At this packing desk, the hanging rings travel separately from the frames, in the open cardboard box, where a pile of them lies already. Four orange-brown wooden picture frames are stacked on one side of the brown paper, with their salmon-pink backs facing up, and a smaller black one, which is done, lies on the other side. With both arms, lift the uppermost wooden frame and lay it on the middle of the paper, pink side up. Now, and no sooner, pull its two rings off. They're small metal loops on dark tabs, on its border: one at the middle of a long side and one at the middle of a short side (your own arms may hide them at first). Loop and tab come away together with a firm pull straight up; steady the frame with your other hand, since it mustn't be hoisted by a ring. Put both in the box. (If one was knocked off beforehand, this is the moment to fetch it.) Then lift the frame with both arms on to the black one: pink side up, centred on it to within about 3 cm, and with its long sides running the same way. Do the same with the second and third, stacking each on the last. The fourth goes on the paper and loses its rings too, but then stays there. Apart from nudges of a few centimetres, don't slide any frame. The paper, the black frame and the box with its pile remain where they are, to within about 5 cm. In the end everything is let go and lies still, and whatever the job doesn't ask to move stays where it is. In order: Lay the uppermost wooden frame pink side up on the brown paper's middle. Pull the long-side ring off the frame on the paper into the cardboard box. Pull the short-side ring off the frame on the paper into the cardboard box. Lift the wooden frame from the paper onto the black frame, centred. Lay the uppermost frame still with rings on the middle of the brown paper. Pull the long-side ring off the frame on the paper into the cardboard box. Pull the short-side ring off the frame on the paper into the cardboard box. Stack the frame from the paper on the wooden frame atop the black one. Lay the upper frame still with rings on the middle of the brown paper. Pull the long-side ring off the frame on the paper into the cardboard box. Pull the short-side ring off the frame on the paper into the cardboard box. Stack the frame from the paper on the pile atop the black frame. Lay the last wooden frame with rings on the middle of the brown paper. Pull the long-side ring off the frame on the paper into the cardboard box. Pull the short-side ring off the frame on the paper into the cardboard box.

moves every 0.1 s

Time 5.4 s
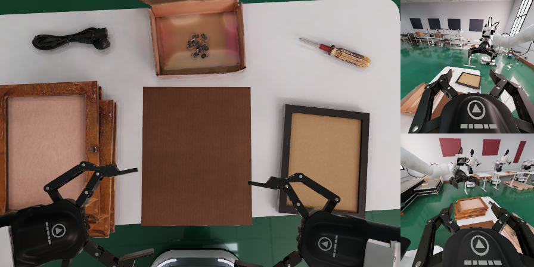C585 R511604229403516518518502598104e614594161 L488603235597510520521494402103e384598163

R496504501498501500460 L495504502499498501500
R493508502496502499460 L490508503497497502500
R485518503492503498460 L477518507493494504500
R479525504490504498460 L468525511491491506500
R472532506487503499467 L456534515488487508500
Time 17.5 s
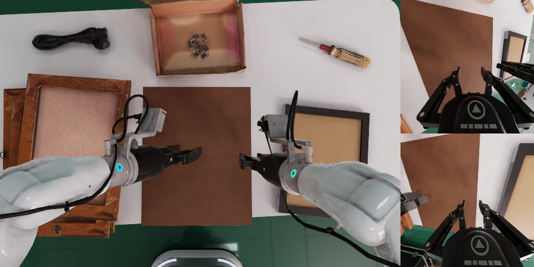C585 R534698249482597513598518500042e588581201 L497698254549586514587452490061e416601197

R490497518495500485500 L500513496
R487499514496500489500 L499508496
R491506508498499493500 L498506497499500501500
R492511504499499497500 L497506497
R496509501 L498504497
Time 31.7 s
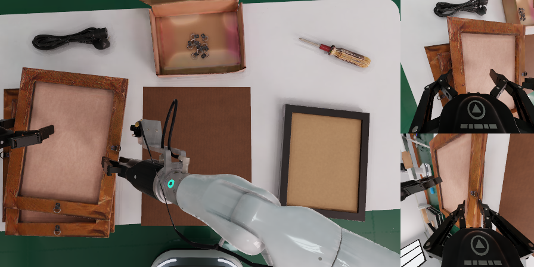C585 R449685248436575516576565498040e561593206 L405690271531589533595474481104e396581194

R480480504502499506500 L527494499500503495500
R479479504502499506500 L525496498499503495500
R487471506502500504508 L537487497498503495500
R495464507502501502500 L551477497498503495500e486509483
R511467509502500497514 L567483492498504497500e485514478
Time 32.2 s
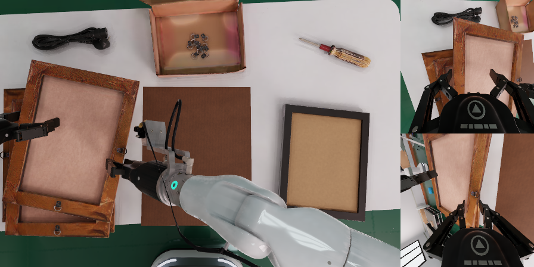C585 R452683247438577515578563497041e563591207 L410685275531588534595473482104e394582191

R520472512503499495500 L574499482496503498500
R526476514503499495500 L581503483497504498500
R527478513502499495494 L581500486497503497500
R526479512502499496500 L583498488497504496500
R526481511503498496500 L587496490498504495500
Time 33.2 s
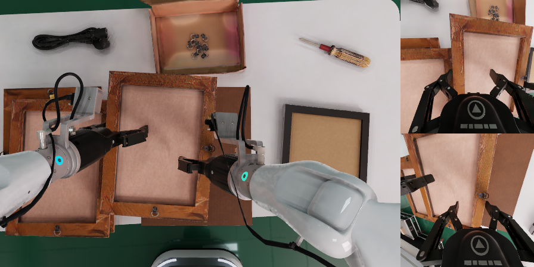C585 R502682248466593511594534499078e579575208 L463687269526592530597475493104e405592196

R524492505502499502500 L594493486499505494500
R516508502502498502507 L587508484499505493500
R508523501502499503500 L580522483500504493500
R490532500502499504500e501528491 L564531484500503493500
R478533501502500505500 L552532484499504493500
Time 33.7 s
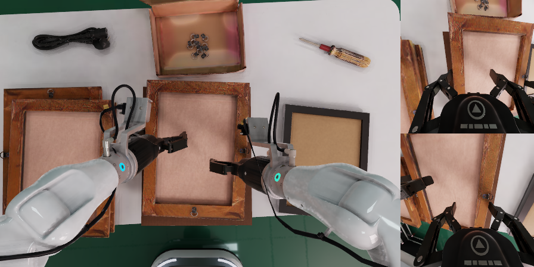C585 R519694247472595511596528501091e586579203 L482697266526592530597475492104e418599199

R468525502502499506504 L542525488499503493500
R464516502502499506500 L540517490500502493500
R465505504502499506500 L540506492500502493500
R465499504502498506500 L538500493500503493500
R465494507503498507495 L537495495500503493500
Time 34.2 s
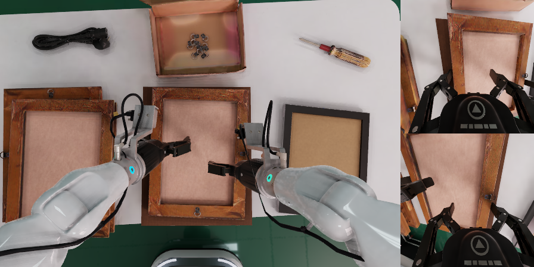C585 R520706245473596510596527500100e583586202 L484709263526592529597475492104e420605196

R465493507503498507495 L537494495500502493500
R478495504502499504495 L525495499501502496500
R491498501501499501505 L512496502501501498500e500495505
R501500500501499500500 L501497503501501499500e496493504
R509501499501499499500 L490497505501500501500
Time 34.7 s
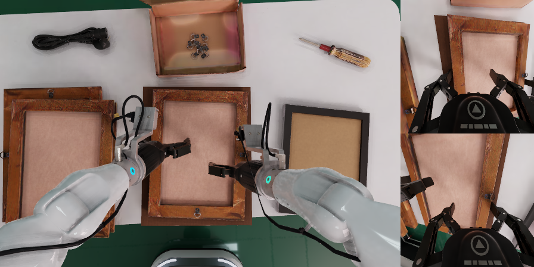C585 R520708244474596510597526500098e583587201 L484710262526592529596475492104e420604196

R509494500 L491483505501500500500
R508488500 L493470502
R509481504499501498490 L515468492495502491460
R511478507499501496460 L535473482490504483460
R514481516499501491460 L536485482490502483465
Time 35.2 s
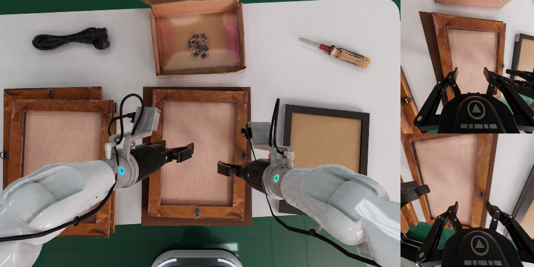C585 R526701245479597509598521500071e583582203 L492699257541589519591460490070e415600197

R515488521499500487461 L531494485492501486485
R511493521499500487479 L517507490495501492495
R506495518499500488490 L506514496498500497500
R505501513499500491500 L500512499
R501505509499499494500 L499507498499500501500
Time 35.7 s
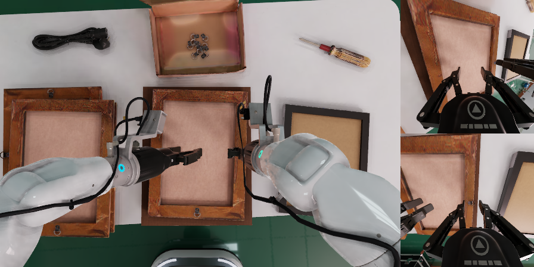C585 R531699253497600507600503498042e567577211 L497702253550586514587451491061e417602196

R501510503499499497500 L498505499
R499512499 L497506498
R499509497 L496506497
R501505497 L496506497
R501502499 L496506497
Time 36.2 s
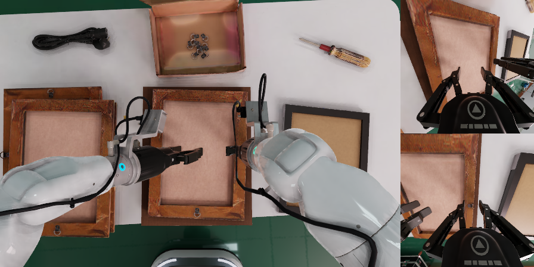C585 R531702254499600507600501499042e563578211 L498702254550586514587451492061e417602196

R501502499 L496506497
R501502499 L496506497
R501502498 L496506497
R501502498 L496506497
R501502499 L496506497
R502502499 L496506497
R502502499 L496506497
R501502499 L496506497
R501501499 L496506497
R501501499 L496505497
R501501499 L496505497
R501501499 L496506497
R501501499 L496506497
L496505497
L496505497
R500500497 L496505497
R500500494 L496505497
R500499493 L496505497
R501499495 L496505497
R501501497500500499493 L496506497
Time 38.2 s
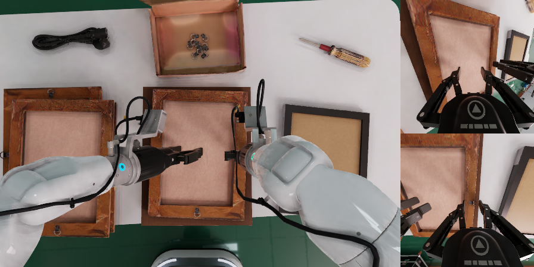C585 R531702252500600507600500498041e564579211 L498702254550586514587451491061e417602196

R501503498500500499493 L496505497
R500503498500500500495 L496505497
R499503498 L496505497
R500502500 L496506497
R501502500 L496506497
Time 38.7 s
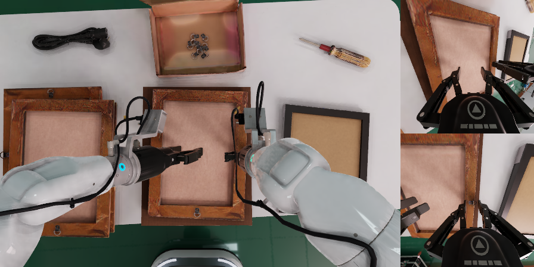C585 R531703251500600507600500499036e564579211 L498702254550586514587451491061e417602196

R501502501 L496505497
R501502501 L496505497
L496506497
R500500500 L496506497
L496505497
L496505497
L496506497
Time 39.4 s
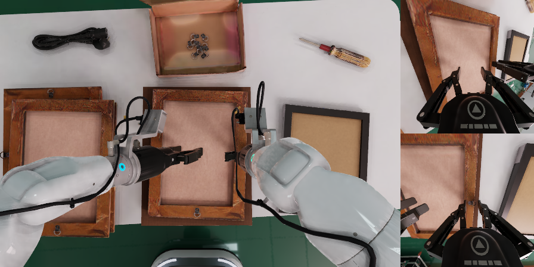C585 R531703251500600507600500498036e564579211 L498702254550586514587451491061e417602196

R500500500500500500464 L496506497
R500500500500500500464 L496505497
R501499500500500500474 L496505497
R499498500500500500478 L496505497
R499498500500500500478 L496506497
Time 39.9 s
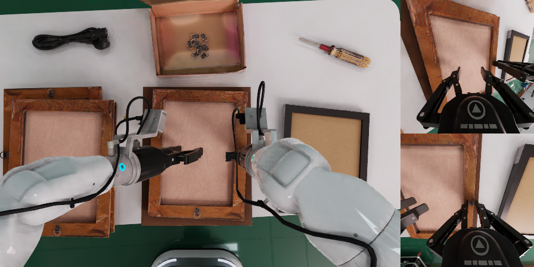C585 R531703251500600507600500498023e564579211 L498702254550586514587451491061e417602196

R499498500500500500478 L496506497
R499497500 L496505497
R498496500 L496505497
R498494501 L496506497
R498492501 L496506497
R499491500 L496505497
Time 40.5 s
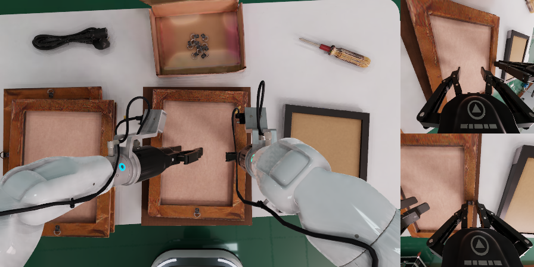C585 R531702251501600507600500499023e565578211 L498702254550586514587451491061e417602196

R499490500 L496505497
R500488501 L496505497
R500484502 L496505497
R500488503 L496506497
R500493503 L496506497
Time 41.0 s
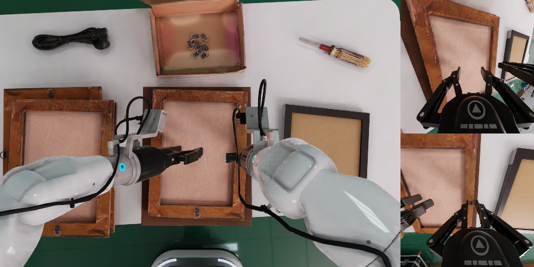C585 R531698251500600507600500499023e566576211 L498702254550586514587451491061e417602196

R500497502 L496505497
R499497502 L496505497
R499498502 L496506497
R500498502 L496506497
R499498501 L496505497
R499498501 L496505497
R499498502 L496506497
R500498502 L496506497
R500498502 L496505497
R499498501 L496505497
R499498501 L496506497
R499498502 L496506497
R500498502 L496506497
R500498502 L496505497
R499498502 L496505497
R499498502 L496506497
R499498501 L496506497
R499498501 L496506497
R499498501 L496505497
R500498502 L496505497
R500498502 L495506497
R500498502 L495506497
R500498502 L496506497
R497488516506499502490 L496506497
R494478529512498504490 L496505497
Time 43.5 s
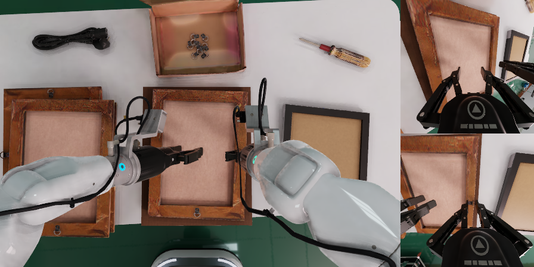C585 R530695254498599512600502500023e568575211 L498702254550585514587451491060e417602196

R492478549519496506490 L495506497
R493485562522495507490 L495506497
R492492565523495507490 L496506497
R492498560522496506490 L496506497
R489500558521495506490 L495506497
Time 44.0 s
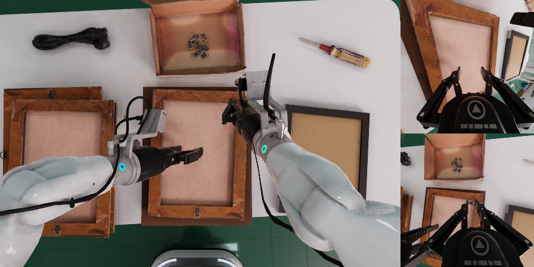C585 R524687287485586549599511511023e579579206 L498702254550585514587451491060e417602196

R488501557520495506490 L495505497
R490505554519496506490e498543482 L496506497
R489510550517496506490e489545483 L496506497
R489528532509498504490 L495506497
R486536521503499502490 L495506497
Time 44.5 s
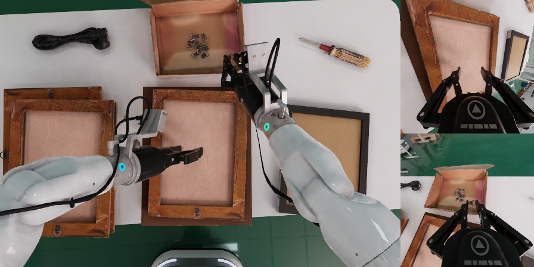C585 R521691313476568570597514520023e575595201 L498702254550585514587451491060e417602196

R481532515 L496506497
R479523512 L496506497
R483508511 L495506497
R486497508501499502514 L495505497
R492495504500499502514 L496506497
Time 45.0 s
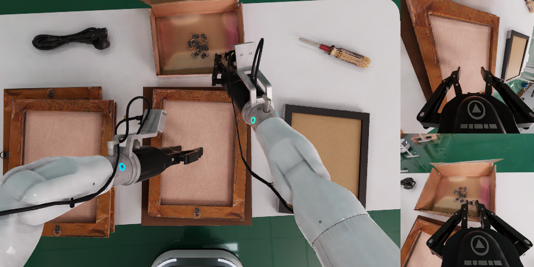C585 R516700317474567570597515521027e560596204 L498702254550585514587451491060e417602196

R498497502500500501512 L496506497
R499498502 L495506497
R499498502 L495506497
R498499501 L496506497
R498499501 L496506497
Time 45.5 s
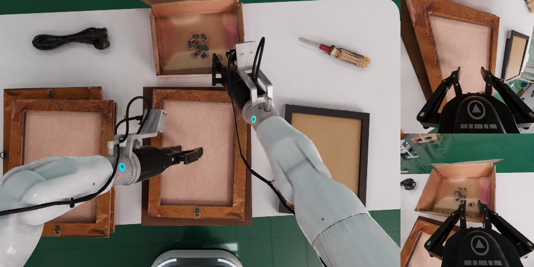C585 R516700317474567570597516521035e562595204 L498702254550585514587451491060e417602196

R500487494 L495506497
R503476486 L495505497
R515463474501495496500e564500480 L496505497
R525456461501492494500e575492475 L496506497
R532466453501484490500e572474479 L495506497
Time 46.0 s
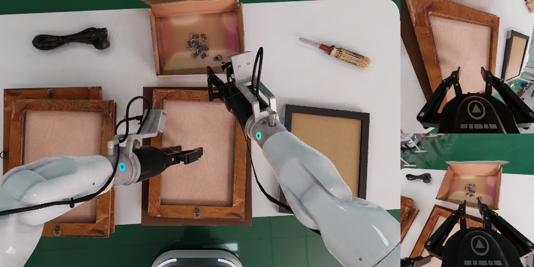C585 R514688303467569564593514533035e579592200 L498702254550585514587451491060e417602196

R534488447499478487500 L495506497
R526499447498476488500 L496506497
R517492454499476490500 L496506497
R513491457499476490500 L495506496
R509489459499476490500 L495505497
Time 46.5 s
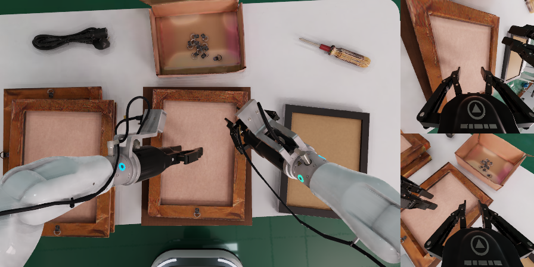C585 R523690274459580544570497572035e596572199 L498702254550585514587451491060e417602196

R503490458498475490500e512483494 L496506497
R500497448496474489500e511492493 L496506497
R497504442495474489500 L495506496
R494505447495474490500 L496506496
R488503453495473490506 L496506497
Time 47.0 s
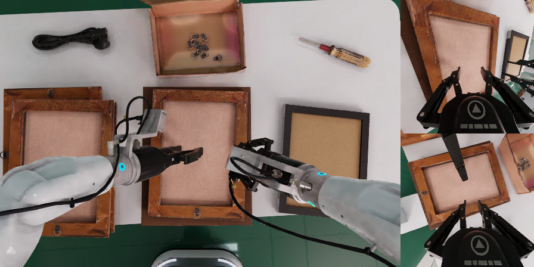C585 R523690252459589522532491594035e598567198 L498702254550585514587451491060e417602196

R481503455495473490506 L495506497
R474504457496473489500 L495506496
R470506456497472489500 L496506496
R464506455498471489500 L496506497
R462507455498471488500 L496506497
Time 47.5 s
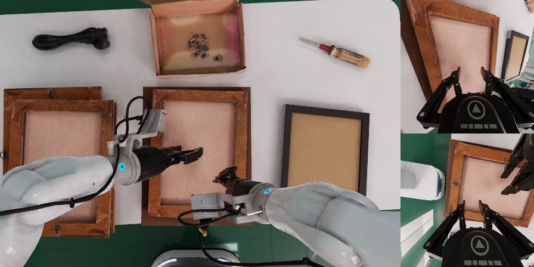C585 R512693228475597498481497598040e578564209 L498702254550585514587451492060e417602196

R463508458499472489500e438506519 L496506496
R465509462500475491500e441512513 L495506496
R477516472501484495500 L495506496
R486521483501491498500 L496506496
R496515491500497499500e497526496 L496506496
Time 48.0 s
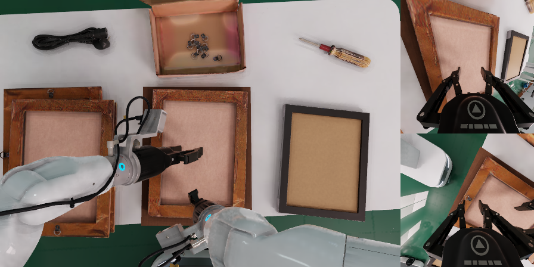C585 R501699216487599494454499589040e559569214 L498702254550585514587451492060e417602196

R499508491 L496506496
R500503495 L495506496
L495506496
L496506496
L496506496
L496506496
L496506496
L496506496
L496506496
R499502498 L496506496
R498503496 L496506496
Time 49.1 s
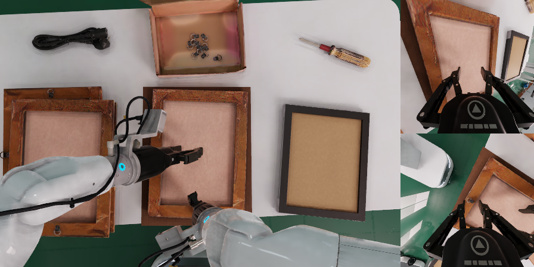C585 R500701215487599494454500589040e559573213 L498702254550585514587451492060e417602196

R498504494 L496506496
R498504494500499500495 L496506496
R498504495500499500495e501513497 L496506496
R499504496e501512497 L496506496
R501504495 L496506496
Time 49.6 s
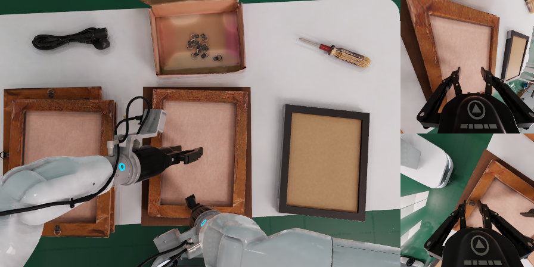C585 R499702213487599494453500588036e559577212 L498702254550585514587451492060e417602196

R502503498 L496506496
L496506496
R501502500 L496506496
Re502509497 L496506496
R500502500e502511497 L496506496
R502503498 L496506496
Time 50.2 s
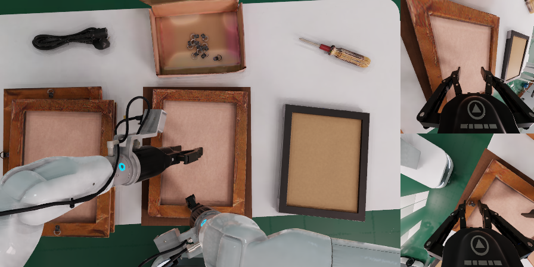C585 R499703213487599494453499588036e560580211 L498702254550585514587451491060e417602196

R502503498 L496506496
R502502500 L496506496
R500500500 L496506496
L496506496
L496505496
L496505496
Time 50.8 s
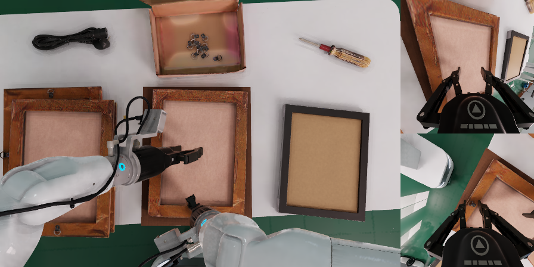C585 R499703213487599494453500588036e560580211 L498702254550585514587451492060e417602196

R500500500500500500464 L496506496
R500500500500500500464 L496506496
R500500501500500500474 L496506496
R501500499500500500479 L496506496
R501500499500500500479 L496506496
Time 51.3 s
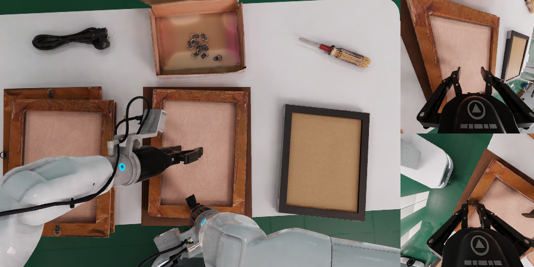C585 R499703213487599494454500589022e560580211 L498702254550585514587451492060e417602196

R501500499500499500479 L496506496
R500499499 L496506496
R499497499 L496506496
R499495499 L496506496
R499494499 L496505496
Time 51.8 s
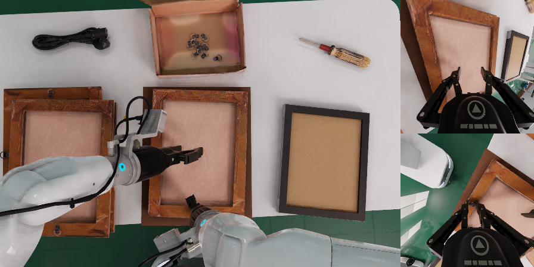C585 R499703213487599494453500588022e560580211 L498702254550585514587451492060e417602196

R500492499e504501499 L495505496
R501491499e504501499 L495506496
R502490499 L496506496
R502487499 L496506496
R500490502 L495506496
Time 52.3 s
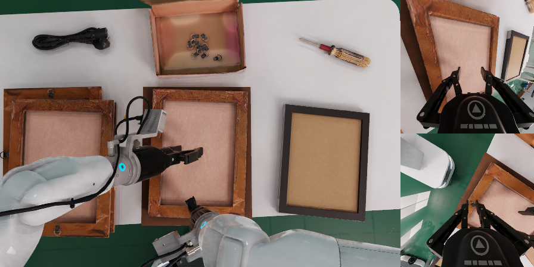C585 R499698213487599492453501588022e560578212 L498702254550585514587451491060e417602196

R500495503 L495506496
L495506496
L496506496
L496506496
L495506496
L495506496
L496506496
L496506496
R508490507498507502490 L494502496
R515480513496514505490 L493499496499500503500
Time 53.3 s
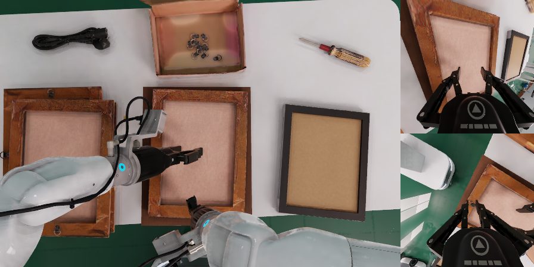C585 R500695214484598491458502591022e565577211 L497702253549586514587451492060e417602196

R529483533497522508490 L492494497499500504500
R537490545499527510490 L493488500500501504500
R543496550502530510490 L492482503501501504500
R542499546503529511490 L489481503501500505500
R537500545503529511490 L483487499501500506527
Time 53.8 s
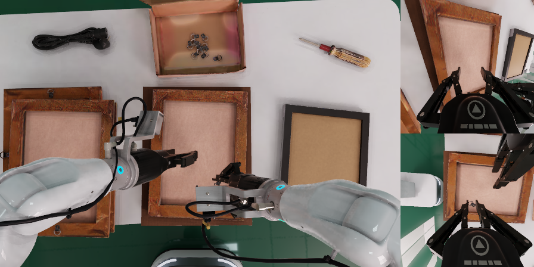C585 R512689233466594502495496600022e589576202 L494697252544589512590457493060e416598198

R534502545503529510490 L478492496501501507527
R526502546504529509490 L475500493500500507520
R521502547504529509490 L476503493500500506505
R513502547504527510490e511520481 L477506492500500505500
R510503548504527509490e504522485 L477506492500500505500
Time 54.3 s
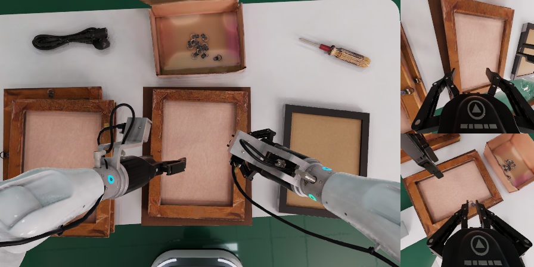C585 R522687259457585529546492589022e601582191 L484697248535593512594466493087e412596198

R505506547503527510490 L480507492500500504500
R498505547503525511490 L483507493500500504500
R492503551503525511490 L486508494500500503500
R489504551502525511490 L489508495500500503500
R485503551503524511490 L493508498
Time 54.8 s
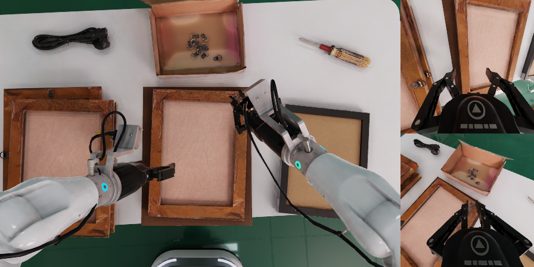C585 R524686290464574557586503550022e593594190 L476701244529595512596472493087e409596196

R483504550503524511490 L498507500
R481510545502521510490 L500504500
R479516541501517509490
R478524531500510506490
R477529523500504504490
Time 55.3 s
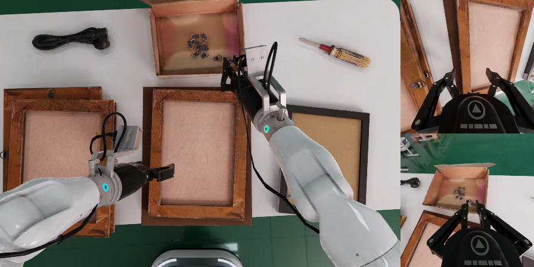C585 R520693312475568569597514522022e572605195 L476702244528595512596472493087e410597196

R481527517
R484520515
R488508510500500501515
R491499505500501502515
R494497502501500501513
